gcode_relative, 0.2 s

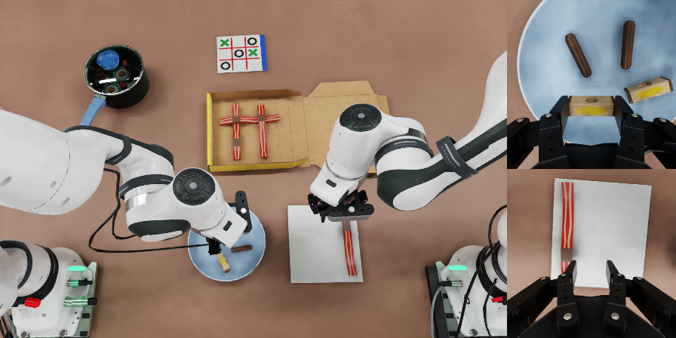R 137 -167 77, -26 0 -97, -7 100 2, 44. L 101 127 48, -3 0 -100, -98 -17 2, 52. Camera -108 16 1032, 36 1 -93, 0 -100 -1

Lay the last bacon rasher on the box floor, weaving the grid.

T1 G91 G1 X-19.5 Y-13.2 Z-5.7 A0.1 B0.9 C0.1 S44.0
T2 G91 G1 X35.0 Y14.1 Z30.0 A0.1 B0.0 C5.5 S11.7
